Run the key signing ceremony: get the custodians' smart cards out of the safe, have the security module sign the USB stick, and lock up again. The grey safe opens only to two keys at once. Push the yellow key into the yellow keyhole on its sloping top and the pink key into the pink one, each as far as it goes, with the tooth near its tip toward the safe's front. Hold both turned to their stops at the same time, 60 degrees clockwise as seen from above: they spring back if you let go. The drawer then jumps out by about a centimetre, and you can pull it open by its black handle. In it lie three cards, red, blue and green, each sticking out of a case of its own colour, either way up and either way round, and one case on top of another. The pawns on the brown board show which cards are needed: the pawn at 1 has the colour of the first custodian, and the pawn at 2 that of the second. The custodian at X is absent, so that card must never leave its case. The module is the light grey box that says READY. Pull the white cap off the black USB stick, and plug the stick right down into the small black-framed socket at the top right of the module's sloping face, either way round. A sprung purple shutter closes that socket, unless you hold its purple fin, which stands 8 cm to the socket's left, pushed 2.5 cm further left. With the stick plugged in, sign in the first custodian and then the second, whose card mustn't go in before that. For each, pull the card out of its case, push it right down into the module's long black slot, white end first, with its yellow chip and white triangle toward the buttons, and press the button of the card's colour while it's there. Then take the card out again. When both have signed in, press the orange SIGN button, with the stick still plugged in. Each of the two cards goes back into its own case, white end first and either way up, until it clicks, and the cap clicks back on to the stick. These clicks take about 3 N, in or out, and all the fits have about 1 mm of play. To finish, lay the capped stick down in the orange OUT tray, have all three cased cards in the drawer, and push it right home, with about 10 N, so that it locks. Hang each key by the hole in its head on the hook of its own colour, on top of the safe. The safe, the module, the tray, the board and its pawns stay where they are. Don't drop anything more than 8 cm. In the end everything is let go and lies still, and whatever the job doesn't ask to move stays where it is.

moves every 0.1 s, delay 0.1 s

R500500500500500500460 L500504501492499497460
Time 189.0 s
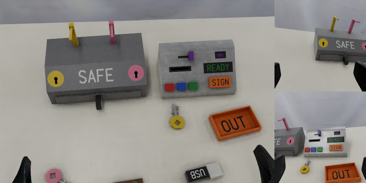C556 R565630308472518594595522524100 L436635302503519598599485500100

R500500500500500500460 L499508503485498494460
R500500500500500500471 L499510504479497492470
R500500500500500500490 L500509504478496490490
R491490494494496501500 L501510504478495490500
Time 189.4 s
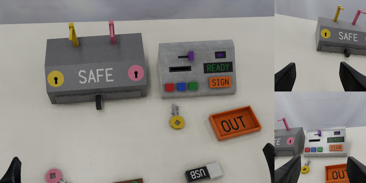C556 R565630308472518594595522524058 L436638303503535594598480505057

R482479488488492502500 L502511504477495489500
R480473484483491503500 L503511505477495489500
R483472484481492502500 L503511505477494489500
R479480498483492502500 L503510505480495491500
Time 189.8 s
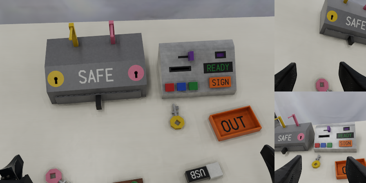C556 R560623304464528589592527528057 L436642304503557582595472516056

R474484513486491504500 L503510504482495492500
R472486520490492504500 L503508504485496493500
R471488526493494506500 L504507503485495493500
R472489532497497505500 L504507504485495492500
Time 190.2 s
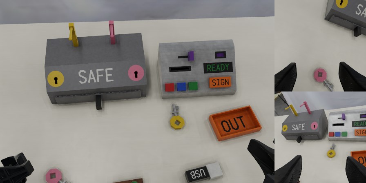C556 R552619306454542578587536533057 L437645306504571570591468527056

R472491534498497504500 L504507504485495492500
R472494535499498504500 L504508504485496493500
R472497536499498504500 L505509504485496494500
R472499535499498504500 L505509503485496494500
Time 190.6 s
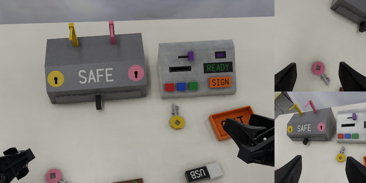C556 R543619316449545574585541533057 L438648307507581558586466537056

R474505535498499502500 L505509503485495493500
R475510536498500501500 L505509503484495493500
R478512535498501499500 L505509503485495493500
R480518532498502498500 L505510504484495493500
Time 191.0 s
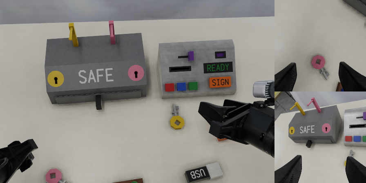C556 R534623326447548570584544533057 L439651308510589545582467546056

R481524529498503496500 L506511504484495493500
R482525526498504496500 L506510503484495494500
R486530523498505493500 L506510503485495494500
R490533521498506491500 L506511502484495494500
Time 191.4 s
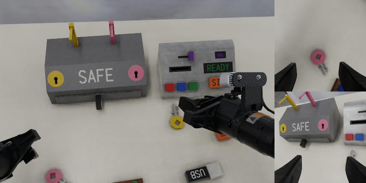C556 R527632333452554569586542528057 L440655309515594529578471556056

R492535519498506490500 L506511502484495493500
R495537517497506489500 L506511502484494493500
R496539514497506488500 L507512502484494493500
R497538512497505487500 L507511502484494494500
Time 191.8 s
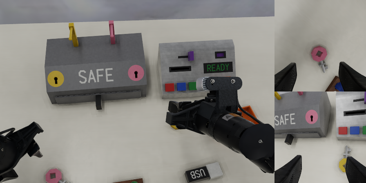C556 R524645338462562569592533521057 L441659310520597515573475564056

R499539509497505486500 L507512501483494494500
R502541507497505485500 L507512501483494493500
R503538504498505485500 L507512501484494494500
R504533502498504486500 L507511500485495494500
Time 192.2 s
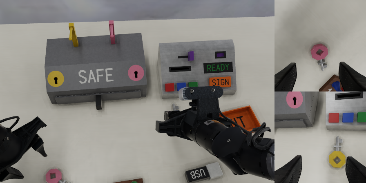C556 R524659339475570567597520515057 L442663311526597500567482572056

R505527502499503487500 L506509500487495495500
R505523501499503489500 L506508500488496495500
R504519501499502491500 L506506500490497496500
R504515501500502492500 L505505500491497496500
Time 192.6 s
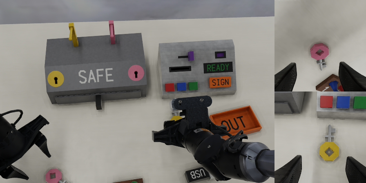C556 R526668339487574566599507512057 L444667312530595489563489577056

R502510502500502494500 L504503499493498497500
R501505502501501496500 L504504499492497497500
R501502503 L505506499491497496500
R500501503 L505507499490496496500
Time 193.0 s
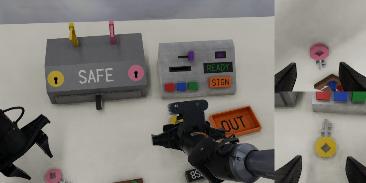C556 R526672338491575566599502511057 L444669312533593483561493579056

R500501503 L506507499489496496500
R500501502 L506507499489496496500
R500500503 L505504498492497497500
R499500502 L504501498495498497500
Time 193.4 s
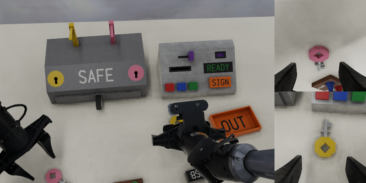C556 R527672339492575566599501510057 L445671313537590476558498581056

R499499502 L503499498497499498500
L502499498497499498500
L502499498
L503499498
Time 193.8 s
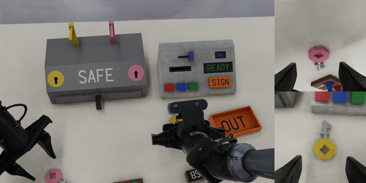C556 R526672339493574566599501510057 L445672313538589475557499582056

L502499499
hold
hold
hold
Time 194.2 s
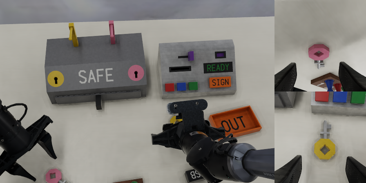C556 R526672339493574566599501510057 L446671312539588473557500582056

hold
R500506507 L505507498
R501511513 L508514496
R501513515 L509518495
R502512514 L509518495
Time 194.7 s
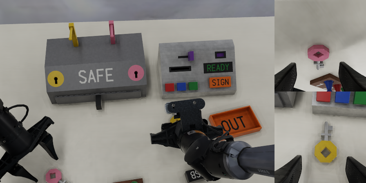C556 R526674341493574567599499511057 L447673312540587473556500583056

R501511511 L508515496
R500507507 L505511497
R499507505 L504509497
R499507504 L504509497
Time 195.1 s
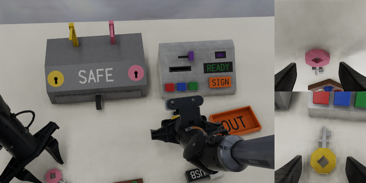C556 R526677345493574567599499511057 L449677311540587473555501584056

R499508505 L504510496
R500508505 L504511496
R500508505 L504511496
R500506503 L503508497502503501500
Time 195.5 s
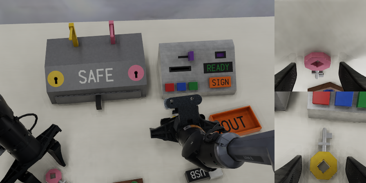C556 R526679347493573568599499511057 L450679310540587473555501584056

R500504501 L502505498502502501500
R500503499 L501503498
R500502499 L501503498
R500502499 L501503498
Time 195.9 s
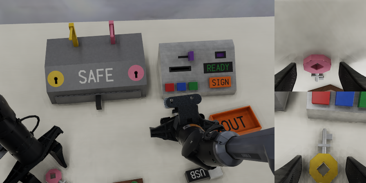C556 R526680348493574567599499511057 L451680310540588473555501583056

L501502499
hold
hold
hold
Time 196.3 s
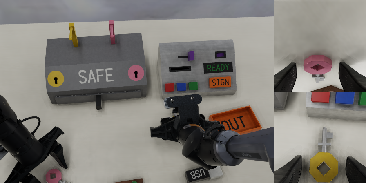C556 R526680348492574566599500511057 L451681310539588473556500583056

R500500500500500500460 L500501500500501500460
R500500500500500500460 L500500500500501500460
R500500500500500500460 L499500499500500500460
R500500500500500500466 L499500499500500500465
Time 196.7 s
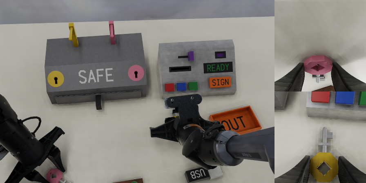C556 R526680348492574566599500511035 L451681310539588474556500583035

R500500500500500500466 L499500499499500500465
R500500500500500500466 L499500499499500500465
R499485499500501501490
R498470498500501503490
R493468494499504510490
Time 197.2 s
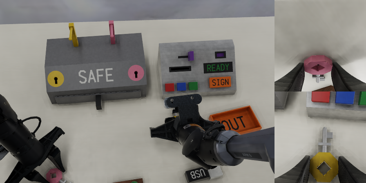C556 R526679347492575566599500511035 L451681310539588474556500583035

R489470491498507517490
R486478488496508521490
R486483485495509523490
R486487484493510523490
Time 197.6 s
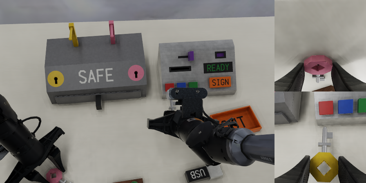C556 R522670345484575564598517504035 L451681310539588474556500583035

R486488484492510522490
R483486487492509522490
R481486489492509522490
R479486490491509522490
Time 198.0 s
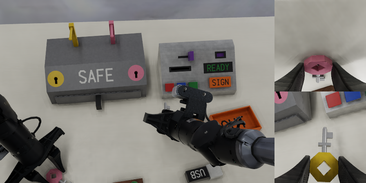C556 R517667341473575560591540490035 L451681310539588473557500582035

R476484492491509522490
R472482495491508522490
R469480498491508522490
R467480500490509522490
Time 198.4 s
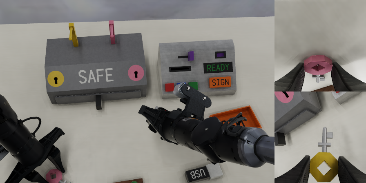C556 R510664339462575554579557476035 L451681309539588473557500582035

R465481501489509522490
R463482502487509521490
R461484503486508520490
R458485504485507520490
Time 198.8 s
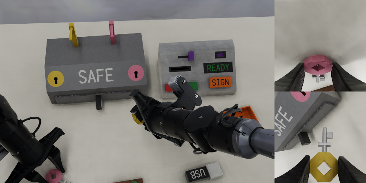C556 R500658340451571551560570460035 L451681309539588473557500582035

R456484506485507518490
R468489503489504512490
R468490505489504511490
R465490507489503512490
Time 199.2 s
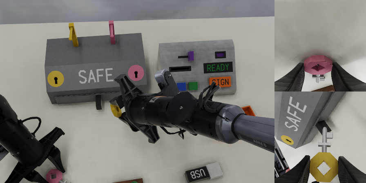C556 R488654342442568544543572445035 L451681309539588473557500582036

R468490507490503511490
R466489508491503511490 L500491501501500500490
R463488509490503511490 L500482501
R462487510490503512490 L500476501502501501490
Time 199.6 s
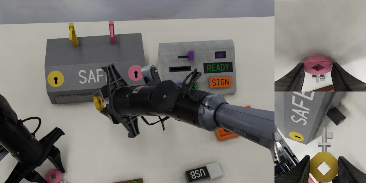C556 R477652346436566539531569435035 L451680309539588472557500582036

R461487511491503512490 L499477503506501502490
R460487512492503512490 L498482504509502503490
R459486514491503512490 L498486505510503504490
R470489508494502509490 L499491503508502503490
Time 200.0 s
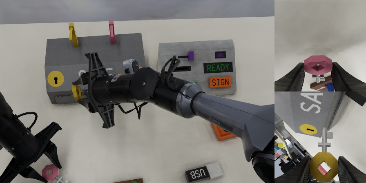C556 R465649351429561536519565426035 L450674310537590476559497581036

R473492507494501508490 L499494503508502504490
R474494507495501507490 L499496504509502504490
R474494507494501507490 L499496504510502504490
R477494505495500506490 L499496504509502504490
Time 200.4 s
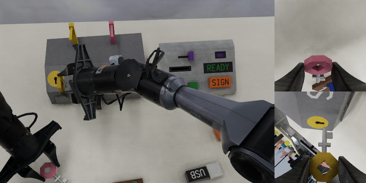C556 R456648355425558534511561421035 L449672310533593481562494578036

R481494503496500505490 L499496504508501503490
R487494500497500504490 L500497504506501502490
R491497500499500503490 L500498503505500501490
R493499501 L501498502504500501490
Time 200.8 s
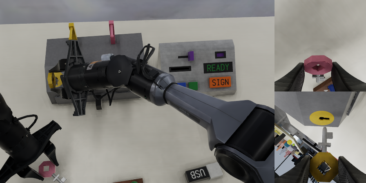C556 R451648357424556532508558419035 L449672311530594485563492577036

R494501503 L501498502503500501490
R494500504500499502490 L501498503503500500490
R495500504 L501499502
R496499504
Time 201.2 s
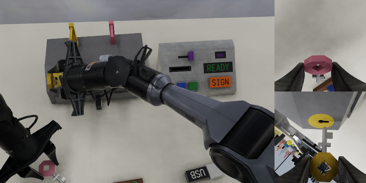C556 R450650358423556532508557418035 L449671311529595487564491577036

R497497503
R498495502
R498493500
R498493500
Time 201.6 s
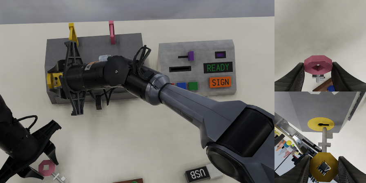C556 R449651359423556531508557418035 L449671311529595488564490577036

R498493500
R498493500
R499495500
R499496499
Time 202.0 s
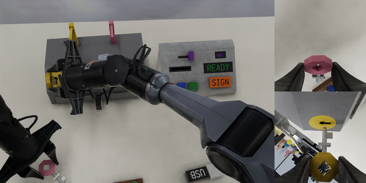C556 R449650359423555531508557418035 L449671311529595488563490577036

R500497500
R500498500
hold
hold
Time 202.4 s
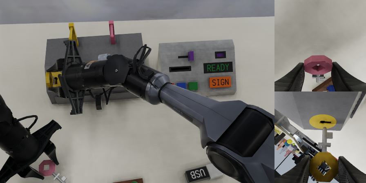C556 R449650359422555531508557418035 L449671311529595488563490577036

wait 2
R500499501
R500500503
R501500504
R501501505
R501504504
R500506502
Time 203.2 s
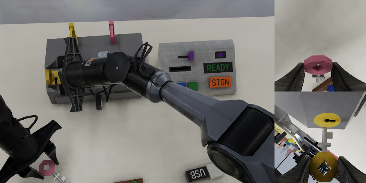C556 R449648360422554532507558419035 L449671311529595488563490577036

R500507501
R500508500
R500507500
R500507500
R500506500
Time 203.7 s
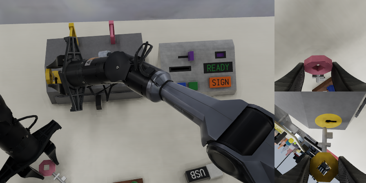C556 R449649360422554531507558419035 L449671311529595488563490577036

R500503500
hold
hold
hold
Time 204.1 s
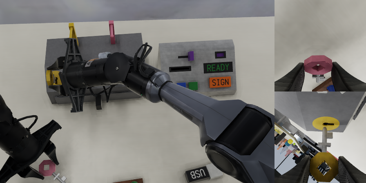C556 R449650360422555531507557418035 L449671311529595488563490577036

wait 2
R500501501
R500502502
R500503502
R500504503
R501505503
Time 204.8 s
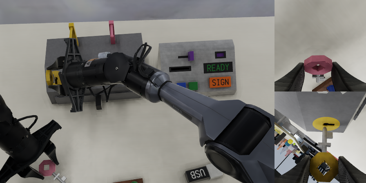C556 R449650361422555531507557418035 L449671311529595488563490577036

R501504503
R501507506
R500508507
R500508507
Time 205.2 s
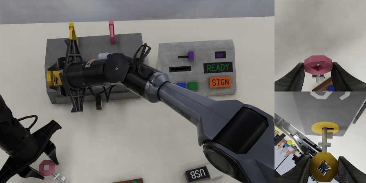C556 R449652362423555531508557418035 L449671311529595488563490577036

R500507507
R500507506
R500506506
R500506506
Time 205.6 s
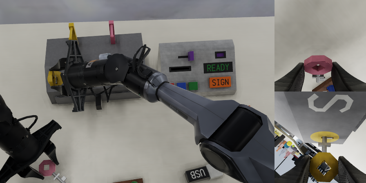C556 R449655364423555531508557418035 L449671311529595488563490577036

R500505505
R500502503
hold
hold
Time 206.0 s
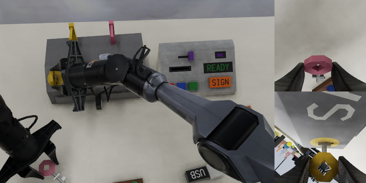C556 R449656365423555531508557418035 L449671311529595488563490577036

hold
R500500501500501501516
R500500501500501501516
R500500501500501501513
hold
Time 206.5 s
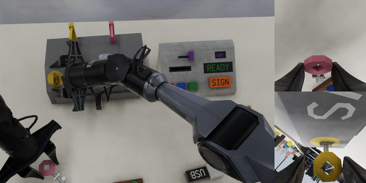C556 R448656365422555531508557418049 L449671311529595488563490577036

R501501501
R501502501
R510496497 L501500503505506504490
R519489492 L501500505509511507490
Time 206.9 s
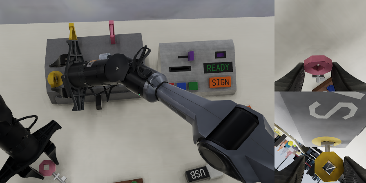C556 R449656365422554531507557418049 L449671311529595488564490576036

R524484491502499498500 L502500508513516509490
R523478493505498498500 L501500510514518510490
R522481496510494494500 L502498512515519509490
R522487497514491491500 L504497513515519509490
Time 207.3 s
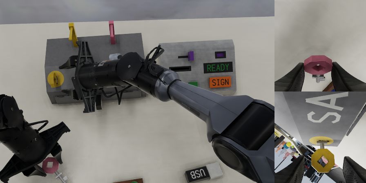C556 R456654362423556531510558419049 L451671313520598496576488564036

R521492498516489488500 L506495513516520508490
R521495498517488486500 L508494514516520508490
R521496498517487486500 L509492514516520507490
R521496497517487485500 L510491515517520507490
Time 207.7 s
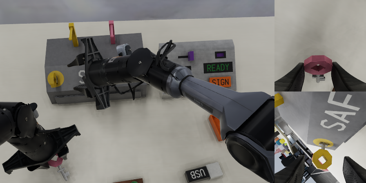C556 R463652363426559533524569432049 L453670317511599508588486545036

R521496497517486485500 L511491516517520506490
R520496496516486485500 L512491516517520506490
R521496496516486485500 L512491517517520506490
R521496496515486485500 L512490517517520506490
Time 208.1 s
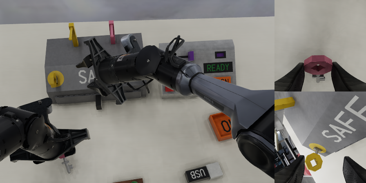C556 R469651364431563535543575450049 L457668321508597523596487523036

R521497496515485485500 L511490518517520506490
R521497496515485484500 L511490519517521506490
R521497496515485484500 L513490518517521505490
R521497496515485484500 L515489517517521505490
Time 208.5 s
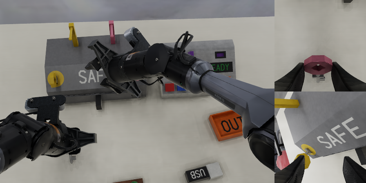C556 R476651364435567536560574470049 L460666326508593536600491500036

R521497496514484484500 L518488517517521504490
R522498496514484484500 L519487517517521504490
R522498496514484484500 L520487517517522503490
R522498496514485483500 L520487517517522503490
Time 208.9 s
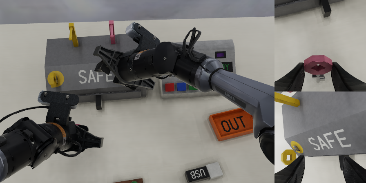C556 R482650364440570538574567492049 L465663331513586549597498477036

R522497496513485483500 L520486519517521503490
R522497496513485483500 L519486520517521503490
R522497497512484483500 L520488520517521503490
R522497497512484483500 L521490519516521502490
